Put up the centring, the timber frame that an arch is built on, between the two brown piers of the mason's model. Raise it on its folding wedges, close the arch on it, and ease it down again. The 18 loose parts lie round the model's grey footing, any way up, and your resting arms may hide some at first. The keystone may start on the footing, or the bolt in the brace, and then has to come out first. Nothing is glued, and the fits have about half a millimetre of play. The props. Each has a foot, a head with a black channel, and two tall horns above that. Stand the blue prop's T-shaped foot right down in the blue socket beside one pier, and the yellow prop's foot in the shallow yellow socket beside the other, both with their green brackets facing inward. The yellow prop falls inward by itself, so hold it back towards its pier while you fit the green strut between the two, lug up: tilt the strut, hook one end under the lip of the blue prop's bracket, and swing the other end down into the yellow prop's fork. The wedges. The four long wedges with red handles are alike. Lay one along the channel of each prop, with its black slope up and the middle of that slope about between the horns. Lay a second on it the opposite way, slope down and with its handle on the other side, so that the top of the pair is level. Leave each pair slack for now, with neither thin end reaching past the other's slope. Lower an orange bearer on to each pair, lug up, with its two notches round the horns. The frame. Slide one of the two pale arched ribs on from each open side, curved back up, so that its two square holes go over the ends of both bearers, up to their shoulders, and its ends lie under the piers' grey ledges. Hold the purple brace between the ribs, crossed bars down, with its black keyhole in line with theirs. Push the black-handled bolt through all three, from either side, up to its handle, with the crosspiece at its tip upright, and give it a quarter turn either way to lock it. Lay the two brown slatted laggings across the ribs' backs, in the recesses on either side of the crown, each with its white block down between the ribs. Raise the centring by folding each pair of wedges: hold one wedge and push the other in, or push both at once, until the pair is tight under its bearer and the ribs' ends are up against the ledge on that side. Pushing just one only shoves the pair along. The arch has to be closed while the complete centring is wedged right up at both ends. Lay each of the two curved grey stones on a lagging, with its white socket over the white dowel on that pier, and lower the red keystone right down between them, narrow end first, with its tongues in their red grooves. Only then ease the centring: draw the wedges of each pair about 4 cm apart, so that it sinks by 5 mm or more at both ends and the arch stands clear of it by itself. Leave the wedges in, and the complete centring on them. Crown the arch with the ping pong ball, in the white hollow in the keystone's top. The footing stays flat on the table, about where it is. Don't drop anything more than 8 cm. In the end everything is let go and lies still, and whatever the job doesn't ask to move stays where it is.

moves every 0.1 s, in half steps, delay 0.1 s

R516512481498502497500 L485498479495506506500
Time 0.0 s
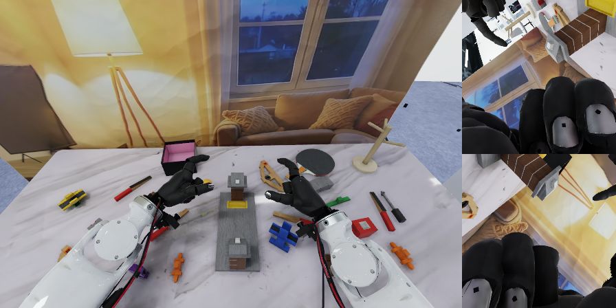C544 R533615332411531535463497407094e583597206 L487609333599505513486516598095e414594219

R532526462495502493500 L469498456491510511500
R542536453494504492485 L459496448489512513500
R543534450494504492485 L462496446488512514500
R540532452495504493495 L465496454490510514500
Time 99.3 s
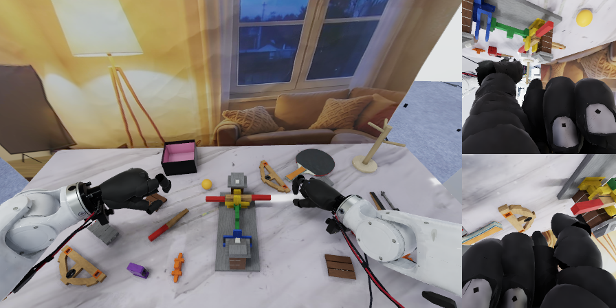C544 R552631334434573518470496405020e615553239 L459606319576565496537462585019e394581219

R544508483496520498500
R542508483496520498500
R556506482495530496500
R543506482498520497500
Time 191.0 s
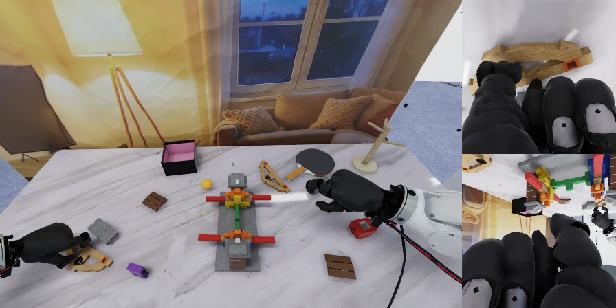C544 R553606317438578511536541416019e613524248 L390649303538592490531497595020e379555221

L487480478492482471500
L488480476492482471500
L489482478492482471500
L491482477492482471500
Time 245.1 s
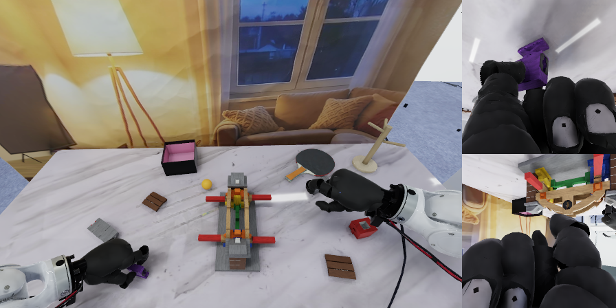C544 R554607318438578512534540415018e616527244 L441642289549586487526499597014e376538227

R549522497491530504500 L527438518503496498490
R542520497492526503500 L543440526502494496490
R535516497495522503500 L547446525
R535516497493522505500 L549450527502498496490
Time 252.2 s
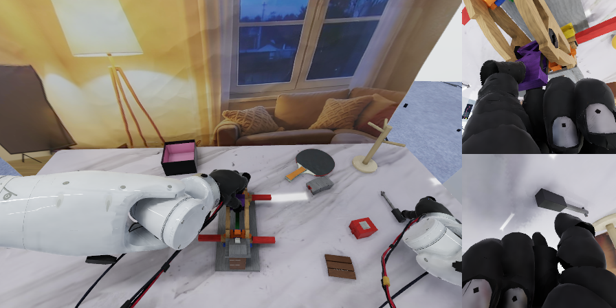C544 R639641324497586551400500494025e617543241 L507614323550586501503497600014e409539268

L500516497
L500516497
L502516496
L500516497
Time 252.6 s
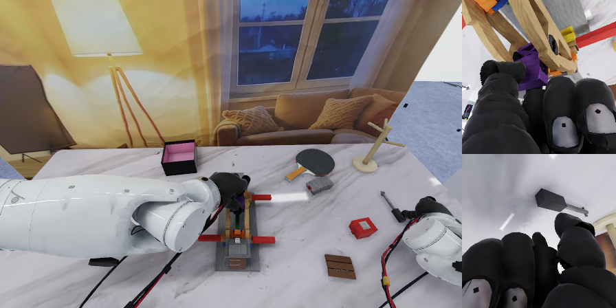C544 R639641324497586551400500494025e617543241 L507616323550586501503497600014e409541268

L500516497
L500514497
L500516497
L500518497
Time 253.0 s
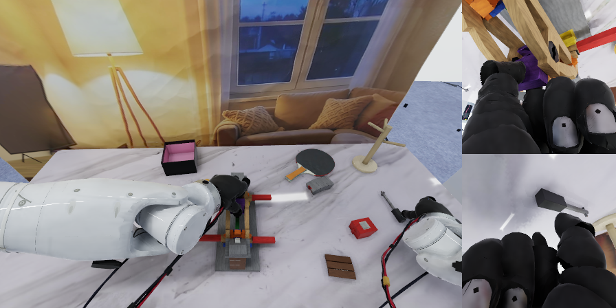C544 R639641324497586551400500494025e617543241 L508619323550586501503497600014e410542269

L499516496
L502508496
L500504497
hold
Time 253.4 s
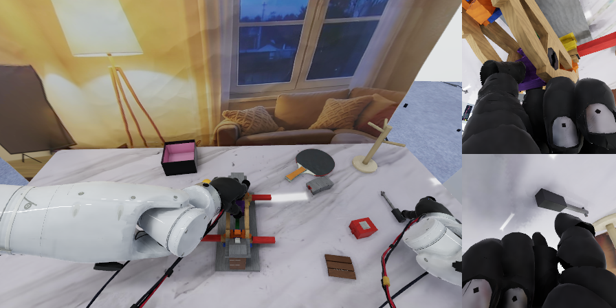C544 R639641324497586551400500494025e616544241 L507621322550586500503498600014e410543269

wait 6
R500518510499502498500
R498530518
R496524515
R503520510
R503520510
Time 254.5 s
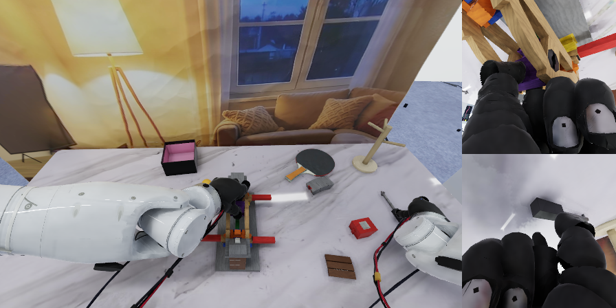C544 R639646327497586551400500495025e613547245 L507621322550586500503498600014e410543269

R500520510
R500516507
R500514507
R500512507
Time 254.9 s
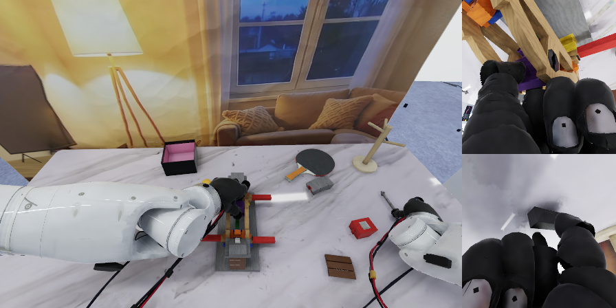C544 R639649329497586551400500495025e611550247 L507621322550586500503498600014e410543269

R501508504
R501508504
R501510504
R500508503
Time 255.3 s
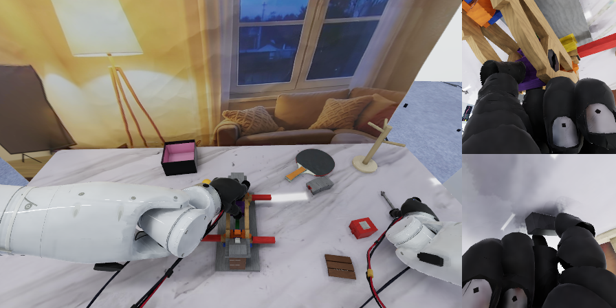C544 R639652330497586551400500495025e609552248 L507621322550586500503498600014e410543269

R501504502498502501489
R501500502500502500489
hold
hold
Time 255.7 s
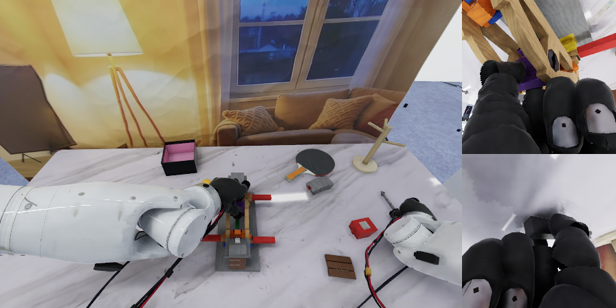C544 R639652330498586551400500495017e609553249 L507621322550586500503498600014e410543269

hold
hold
R500500500500500500493
R500500500500500500493
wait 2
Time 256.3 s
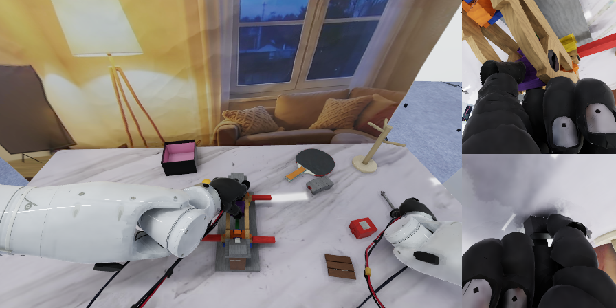C544 R639652330498586551400500495013e609553249 L507621322550586500503498600014e410543269

hold
R500500500500500500491
R500500500500500500491
R500500500500500500491
hold
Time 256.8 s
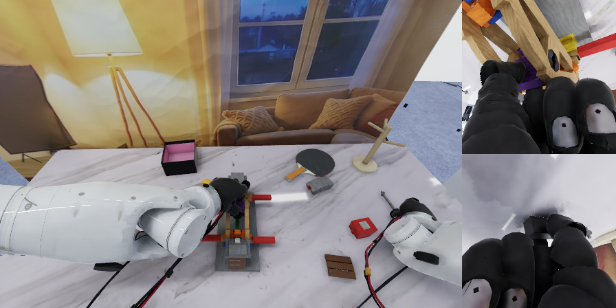C544 R639652330498586551400500495013e609552248 L507621322550586500503498600014e410543269

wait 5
R492476499500496500491
R482452498500492500491
R462450498501482502491
R439462497501474502491
R444476493498478501491
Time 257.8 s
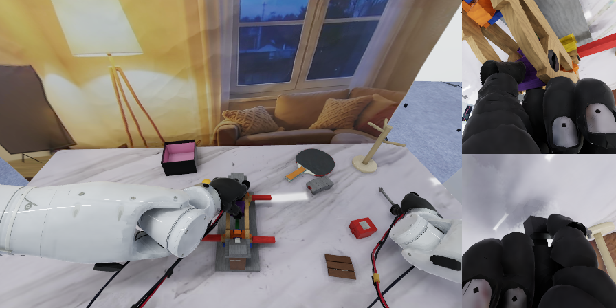C544 R633644330493586551401501486013e613546245 L507621322550586500503498600014e410543269

R444478493498476501491
R437476494500472500491
R445482492500478503491
R444482493500478503491
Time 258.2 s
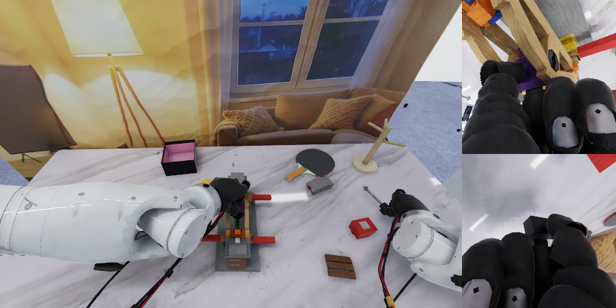C544 R620640328483586548406500466013e617541242 L507621322550586500503498600014e410543269

R437478494500472500491
R444482493500476500491
R445484492500478503491e511494480
R435482492500474503491e512494479
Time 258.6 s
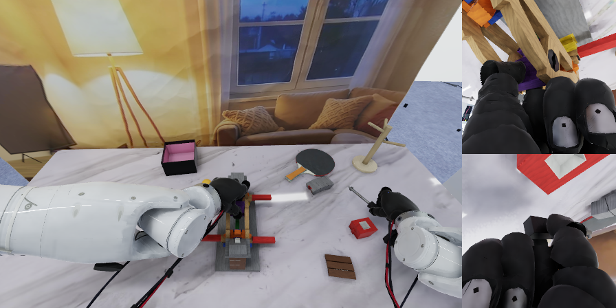C544 R610636328476586544413501451013e618538239 L507621322550586500503498600014e410543269

R447484494501478502491
R445484495500478500491
R435484492500474500491
R444484493500476500491
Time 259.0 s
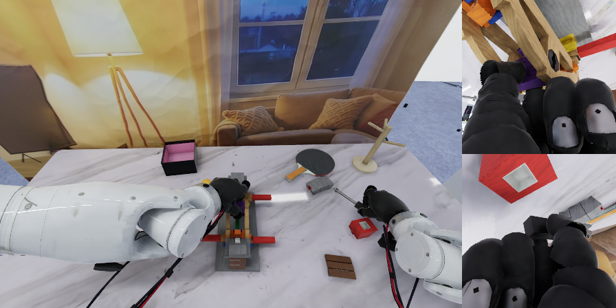C544 R596633326467586539425501434013e620536237 L507621322550586500503498600014e410543269

R447486494498476501491
R438484495498472501491
R445484495501478502491
R445484495501478502491
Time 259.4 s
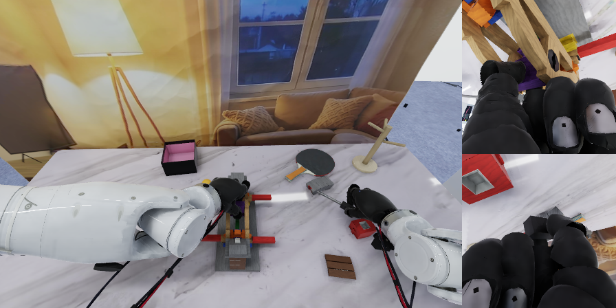C544 R585630325461586532437500422013e620534237 L507621322550586500503498600014e410543269

R434486493500472500491
R443486496500476500491
R442488494500476500491e500500500
R434486493500472500491e498500504
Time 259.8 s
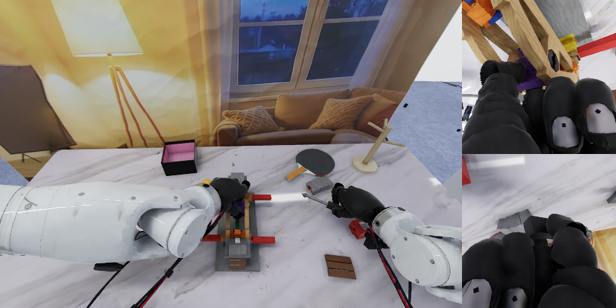C544 R574628324457587525451501413013e620533238 L507621322550586500503498600014e410543269

R445488495500478503491
R443488496501476502491
R434490493500472500491
R446490497500478500491
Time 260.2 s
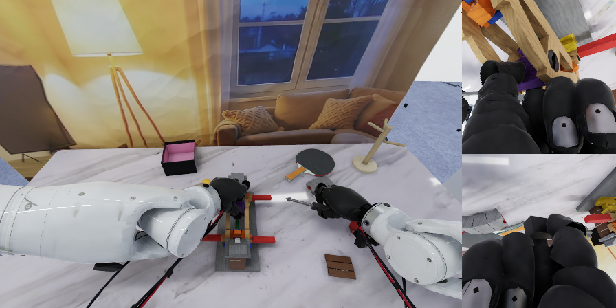C544 R562626323452586517468500405013e619533240 L507621322550586500503498600014e410543269

R445490495500476500491
R439494494500474500491
R449494497500478500491
R458494500500482500491
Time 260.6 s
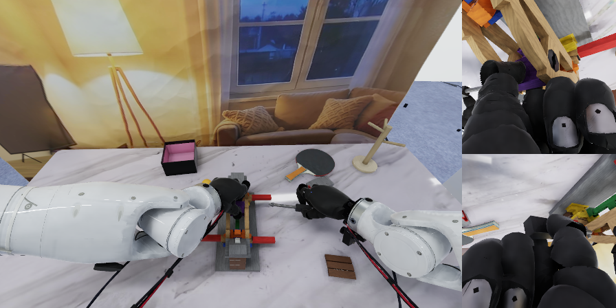C544 R549625321450586506487500401013e616532245 L507621322550586500503498600014e410543269

R464494501502486499491
R468496500502490499491
R476496500500492500491
R484498499500494500491
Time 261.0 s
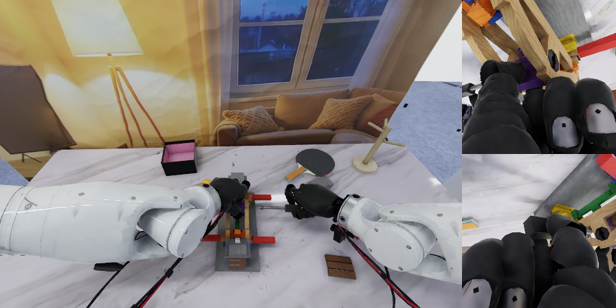C544 R542624321449586503495500400013e614531248 L507621322550586500503498600014e410543269

R488498501e500508500
R487498502e500508500
R486498500
R484500499
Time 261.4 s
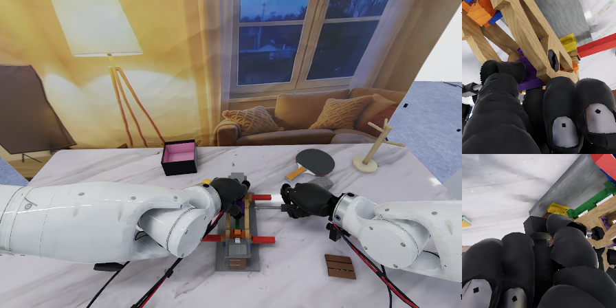C544 R541624321450586502496500400013e613532248 L507621322550586500503498600014e410543269

R482500498
R484500499
R490498497
R496498498
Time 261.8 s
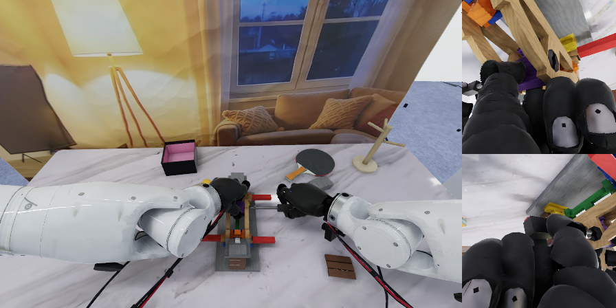C544 R538624321450586502496500400013e612532250 L507621322550586500503498600014e410543269

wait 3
R496498501
R491498501501498502491
R488498501
R490500500
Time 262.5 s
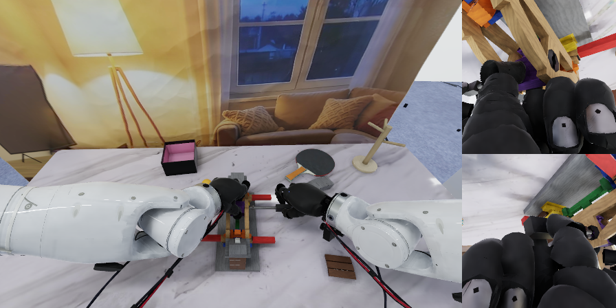C544 R537624321449586502497500400013e612533250 L507621322550586500503498600014e410543269

R491502501
R490502500
R490500500
R490500500
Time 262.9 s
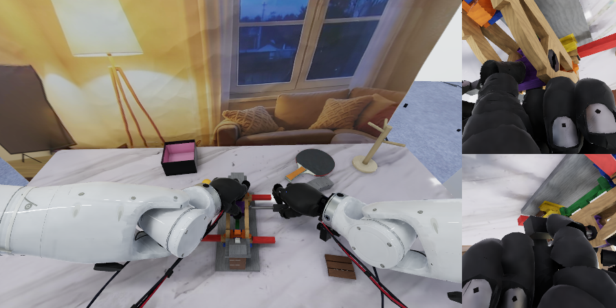C544 R535624322449586502497501400013e611533251 L507621322550586500503498600014e410543269

R489500498
R489500498
R487500499
R487500499
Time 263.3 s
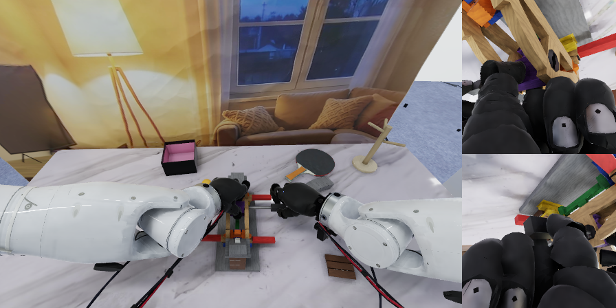C544 R533624322449586502497501400013e610533252 L507621322550586500503498600014e410543269

R489500498
R489500498
R486500498
R486500498
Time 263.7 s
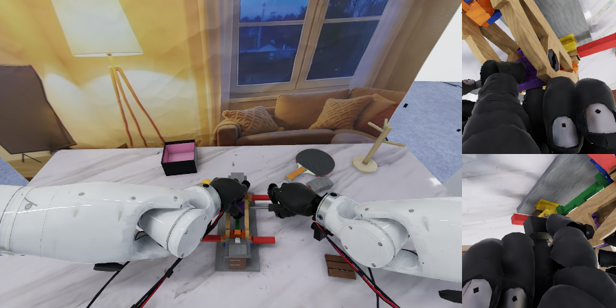C544 R531624322449586502497501400013e609533253 L507621322550586500503498600014e410543269

R484500499
R482500498
R482498496
R500500500500500500492
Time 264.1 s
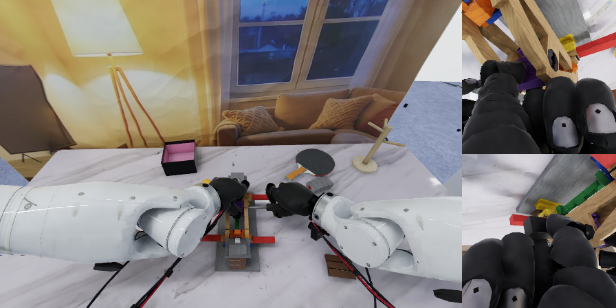C544 R531624323450586503495501400013e609534254 L507621323550587501503498600014e410543269

L503500498
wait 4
R497500500507500500492
R494500499512500499492 L500500497
R492500499500500500492
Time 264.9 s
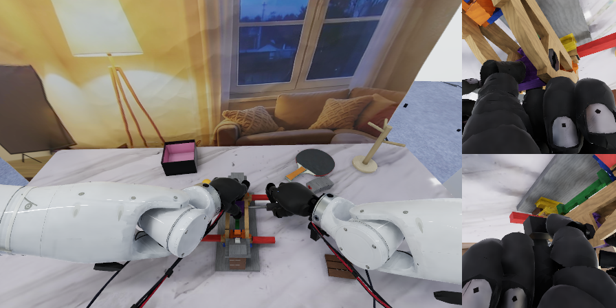C544 R531624323450586506495504400013e609534254 L507621322550586500503498600014e410543269

R492500499490500500492 L502502499
R490498500488498501492
R491498501487498502492 L498500504
R491498501498498501492 L498500504
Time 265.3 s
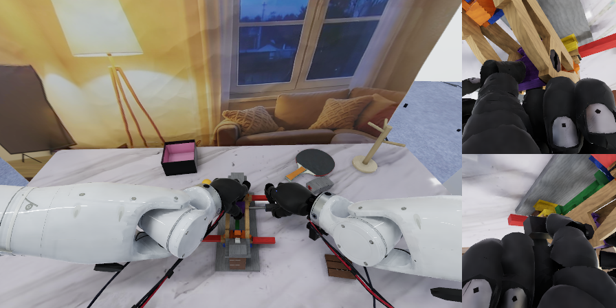C544 R530624322450587501495498400013e608534254 L508621322550586500504498600014e411543269

R490496500510500500492 L498498504
R489498498513500501492 L498498501
R488500496514498500492 L499498498
R488500496503498500492 L500500497
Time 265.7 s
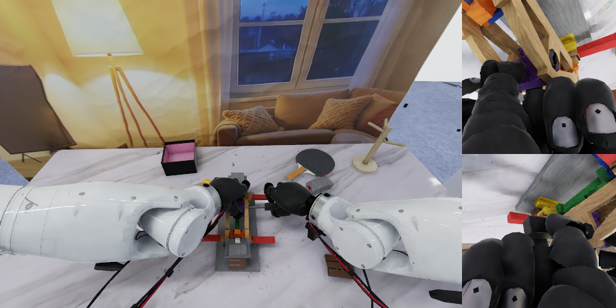C544 R529624323450587508495506400012e608534255 L507621323550587501503498600014e411543269

R487500495488498501492 L502500499
R488498496491498501492
R488498496
R489498495
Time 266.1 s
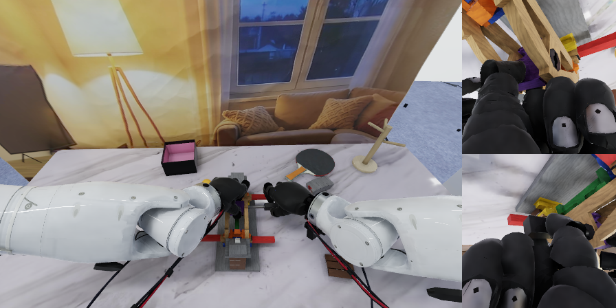C544 R529624323451587504494501400012e607534255 L507621323550587501503498600014e410543269

R489498495
R489498495
R489498495
R489498495
R489498495
R491498494
R494498495
R497498495
R499498496
R498498497
R498498497
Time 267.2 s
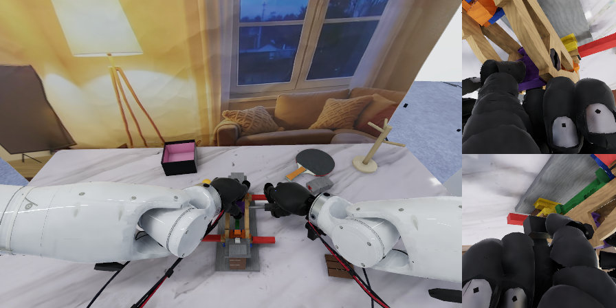C544 R529624323450587504495501400012e608534255 L508621322550586500504498600014e411543269

R498498497
R496498498
R496498498
R496498498
R496498498
R496498498
R496498498
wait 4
L500500500500500500514
hold
hold
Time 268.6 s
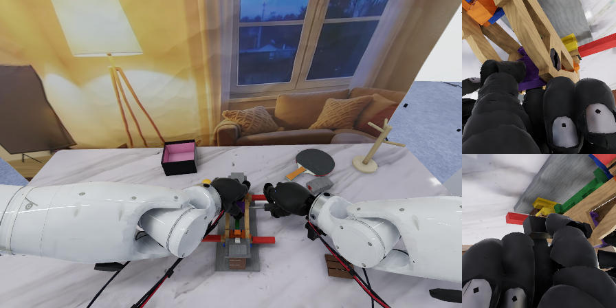C544 R529624322450586503495501400012e608534255 L508621322550586500504498600017e411543269

R504502502 L500500500500500500492
R504502502 L500500500500500500491
R504502502
R504502502
